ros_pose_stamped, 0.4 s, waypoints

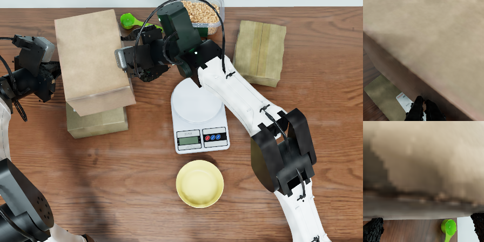R 481 175 187, 25 83 -50, 75 16 64, 69. L 443 330 201, 67 -52 -52, -61 -79 1, 0. Camera 39 34 921, 35 2 -94, 0 -100 -2
right_pose: {position: {x: 0.4812, y: 0.1751, z: 0.1871}, orientation: {x: -0.426, y: -0.753, z: -0.489, w: 0.110}}
right_gripper: {position: 0.0692}
left_pose: {position: {x: 0.4434, y: 0.3299, z: 0.2010}, orientation: {x: 0.827, y: -0.276, z: 0.463, w: 0.163}}
left_gripper: {position: 0.0000}

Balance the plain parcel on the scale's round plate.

right_pose: {position: {x: 0.4675, y: 0.0743, z: 0.2184}, orientation: {x: -0.401, y: -0.749, z: -0.518, w: 0.099}}
right_gripper: {position: 0.0704}
left_pose: {position: {x: 0.4426, y: 0.2048, z: 0.2031}, orientation: {x: 0.825, y: -0.269, z: 0.459, w: 0.190}}
